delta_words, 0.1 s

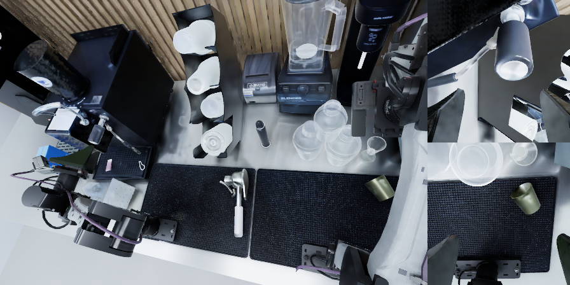R 203 496 230, 10 88 47, 98 -2 -18, 87. L -606 535 304, 21 -2 98, 50 -86 -13, 69. Camera 810, -28 85 44, 95 32 0

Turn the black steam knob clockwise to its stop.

L right 6 up 13 away 16 tipaway 1 cw 3 tipleft 4 close 1
